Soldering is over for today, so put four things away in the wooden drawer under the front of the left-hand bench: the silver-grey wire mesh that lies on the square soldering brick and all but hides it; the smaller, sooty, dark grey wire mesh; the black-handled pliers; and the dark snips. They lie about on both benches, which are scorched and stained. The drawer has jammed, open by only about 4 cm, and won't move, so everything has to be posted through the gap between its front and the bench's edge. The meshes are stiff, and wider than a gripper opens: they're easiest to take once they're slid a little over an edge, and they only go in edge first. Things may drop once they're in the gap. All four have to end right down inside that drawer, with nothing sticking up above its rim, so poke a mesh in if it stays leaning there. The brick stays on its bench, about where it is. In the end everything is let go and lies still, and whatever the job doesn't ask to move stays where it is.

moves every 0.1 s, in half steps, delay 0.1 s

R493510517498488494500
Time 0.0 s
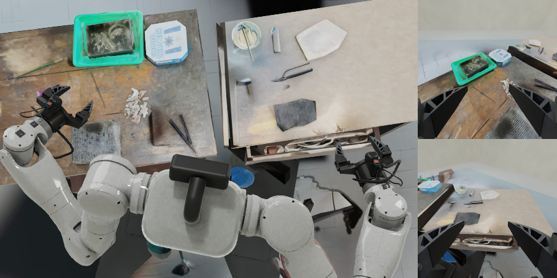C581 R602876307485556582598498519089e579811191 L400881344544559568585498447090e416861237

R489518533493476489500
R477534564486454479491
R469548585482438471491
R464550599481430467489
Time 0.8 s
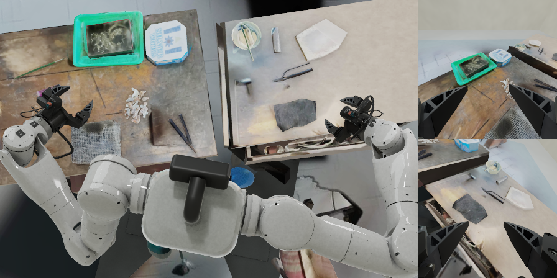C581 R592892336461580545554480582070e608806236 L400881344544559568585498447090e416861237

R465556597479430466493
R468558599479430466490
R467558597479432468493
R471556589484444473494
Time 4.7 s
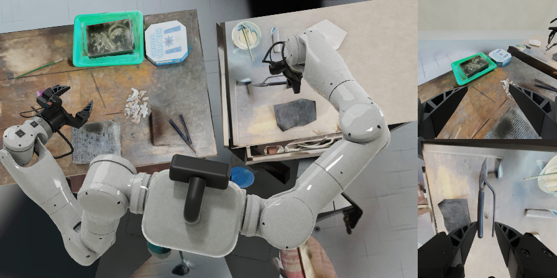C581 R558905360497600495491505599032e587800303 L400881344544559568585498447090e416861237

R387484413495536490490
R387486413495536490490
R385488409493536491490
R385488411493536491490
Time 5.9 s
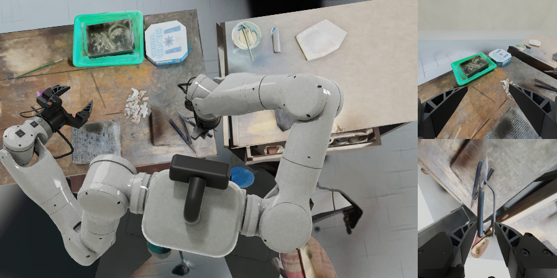C581 R494898316500598481561515578032e553785318 L400881344544559568585498447090e416861237

R398506293489564459490e479782520
R398498269479564464490e464774505
R403488263473562468490e430736483
R406486273474552474490e405680467
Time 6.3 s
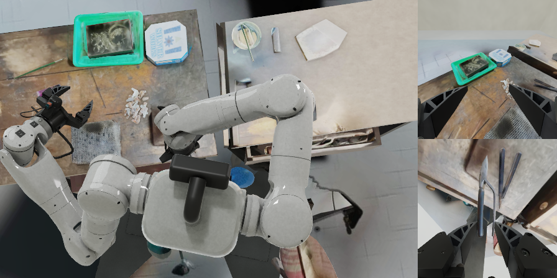C581 R477902292508598481585503553032e542807321 L400881344544559568585498447090e416861237

R430514353483526489490e423606466
R461548437494510496490
R486554479498506498490
R496544494
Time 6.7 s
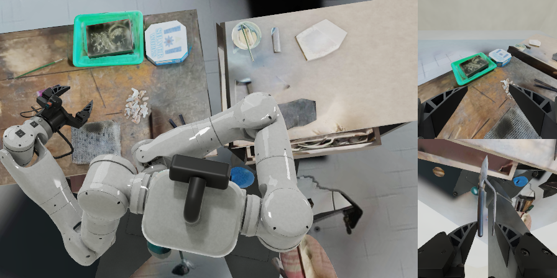C581 R465907266511594469593500535032e530830315 L400881344544559568585498447090e416861237

R502524502e505528488
R502508500e505522492
hold
hold
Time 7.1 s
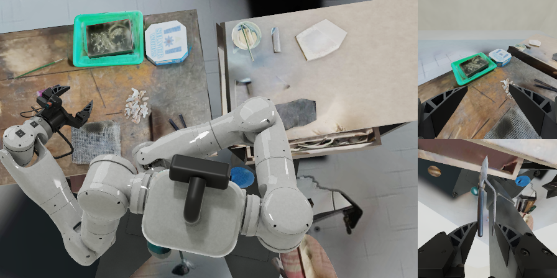C581 R465911266511594469594500535032e530834314 L400881344544559568585498447090e416861237

hold
R500510500
R500520500
R500540504502502500490
R501554508504502500490
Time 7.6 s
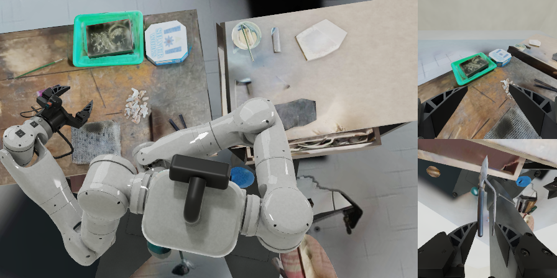C581 R465914266511594469594501535032e530835313 L400881344544559568585498447090e416861237

R500556522512504503490e505526486
R495554539518508505490e509522489
R496548546521512506490
R494544557527512508490
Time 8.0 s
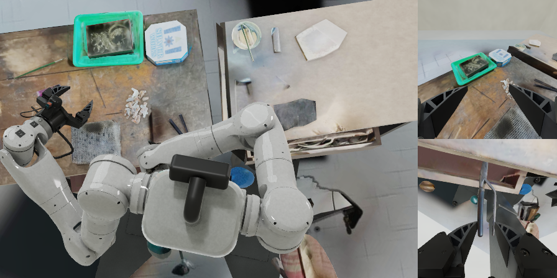C581 R463925272507598479595500531032e530839311 L400881344544559568585498447090e416861237

R497536558531512508490
R497530560533514507490
R496520556533514505490
R496514552533512505490
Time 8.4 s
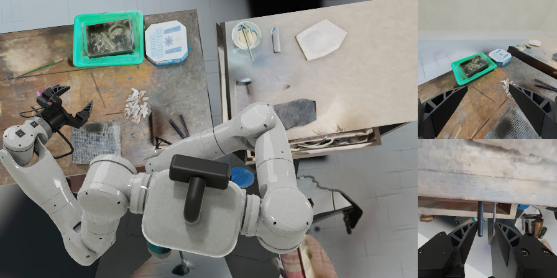C581 R462932285500600501598500520032e531839311 L400881344544559568585498447090e416861237

R493514543524508504490
R497518532514504503490
R498518522508502501490
R501514510
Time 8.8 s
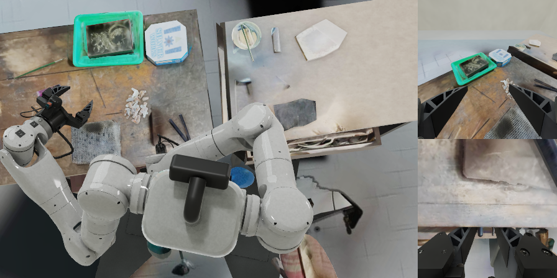C581 R461935294497599517599500515032e530839311 L400881344544559568585498447090e416861237

R498508504500500500518
R498504502500500500518
R498502500500500500514
hold
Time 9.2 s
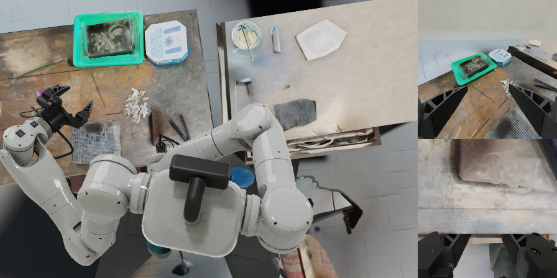C581 R461936295498598517599500514047e530840311 L400881344544559568585498447090e416861237

hold
hold
hold
R502482496496500500500
R504466494494500498500
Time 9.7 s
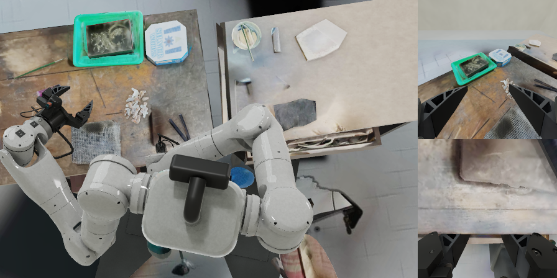C581 R461936294497599517599500514048e530839311 L400881344544559568585498447090e416861237

R508432499492500499500
R514406497488500499500
R525392512486502501500
R538388525486504501500
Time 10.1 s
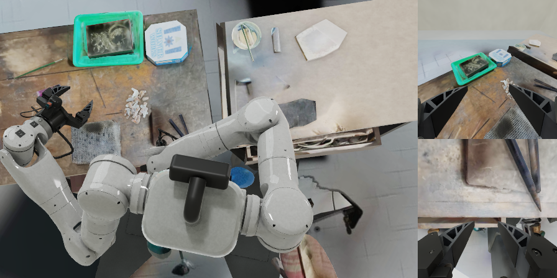C581 R463921293499600508599500515048e536833314 L400881344544559568585498447090e416861237

R570416549494520506500e594424525
R591446563503536512500e625430508
R620476577509548511491
R628494576509556515491
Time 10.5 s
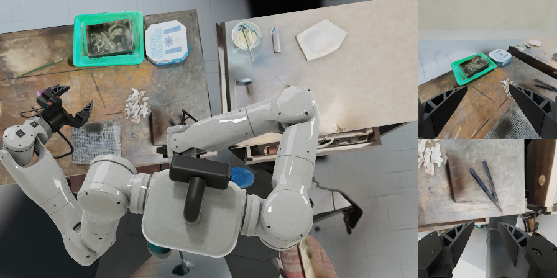C581 R478907303494600506600506496046e556821316 L400881344544559568585498447090e416861237

R634500578511558515490
R636500576511560515494
R636500576511560515492
R636502578511560515494
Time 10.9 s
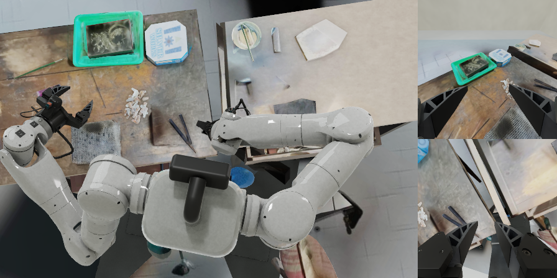C581 R504907319487597518588520457033e587817301 L400881344544559568585498447090e416861237

R634500578511560517491
R636502576509562517494
R638502577509560515492
R636502578511560515494
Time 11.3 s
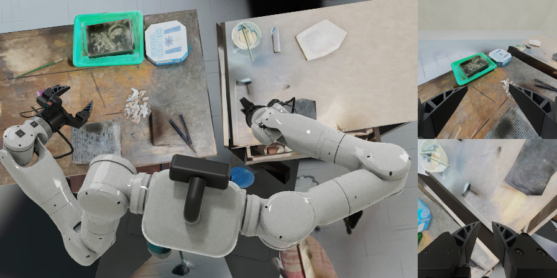C581 R531907335484594531559534427023e604814279 L400881344544559568585498447090e416861237

R620514569509550511494
R609526560505540510500
R586540549503526508500
R578550542502518504500e496528494
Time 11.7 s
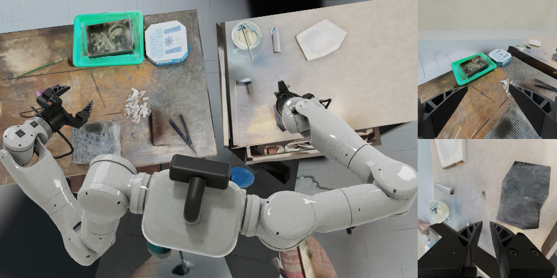C581 R553911348487590541529543414016e607815269 L400881344544559568585498447090e416861237

R550542526500510502500e496530496
R536528519502508500500
R515510513
R504502504
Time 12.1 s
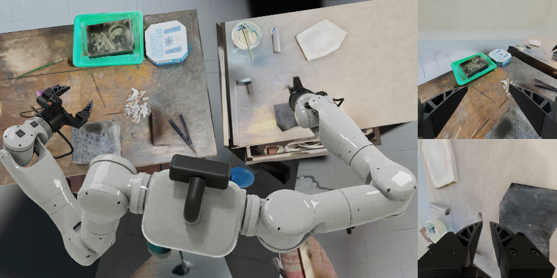C581 R563918353489590543522544413016e607819268 L400881344544559568585498447090e416861237

hold
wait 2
R500506504
R500512506
R500522506500498500500
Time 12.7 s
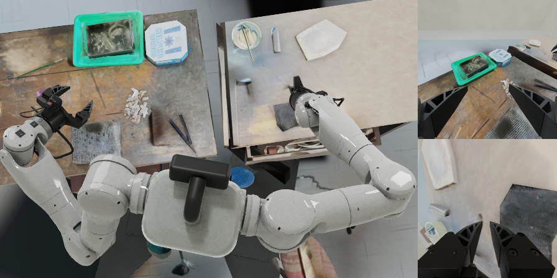C581 R563919354490590543522544413016e606819269 L400881344544559568585498447090e416861237

R500528504
R503526490e497522490
R506518477e502518478
R509508467
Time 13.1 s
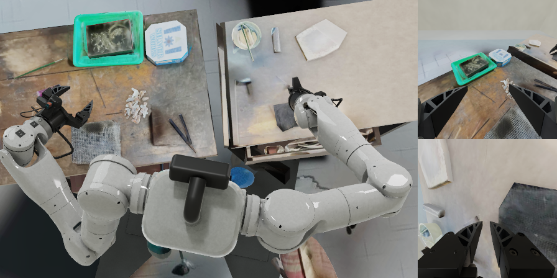C581 R563924354489590543523544413016e606822269 L400881344544559568585498447090e416861237

R511500463
R513500459
R513502455
R513502455
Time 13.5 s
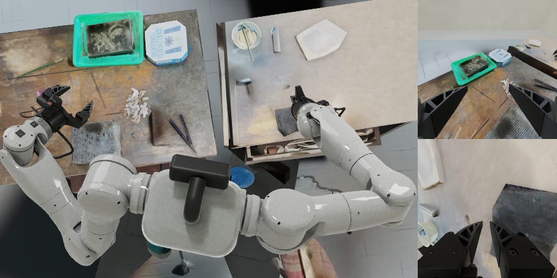C581 R565924347489590543523545413016e607821263 L400881344544559568585498447090e416861237

R513502455
R511496457
R511490459
R511476457508502499500
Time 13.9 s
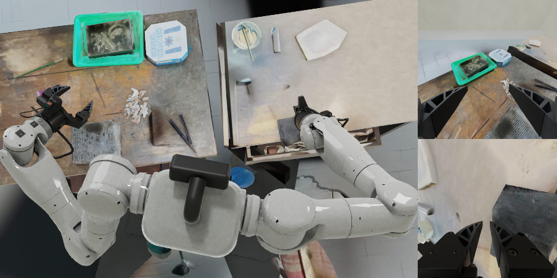C581 R568923339489590543523544413016e609817256 L400881344544559568585498447090e416861237

R510466453516504499500
R514470429538514497514
R517474412560522495514
R517496382558522495515
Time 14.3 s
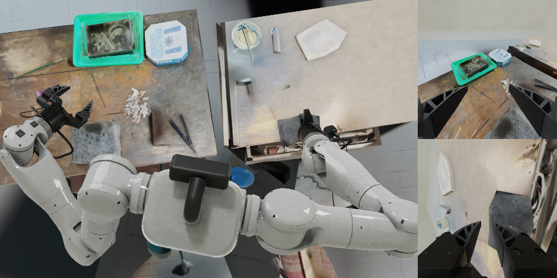C581 R571916330495577564518564425025e610812246 L400881344544559568585498447090e416861237

R517506382560520495509
R514532403546516494508
R510552421536512493500e483588517
R500554450518506497500e483574509
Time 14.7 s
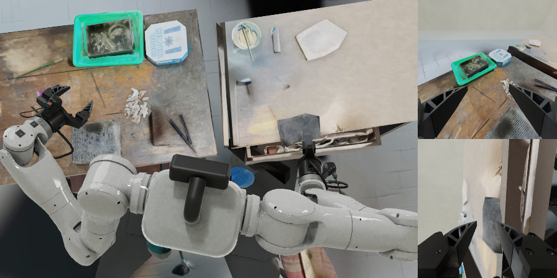C581 R574917314506549587512586451039e609816243 L400881344544559568585498447090e416861237

R497544482502502500500
R502514504
R500506500
hold
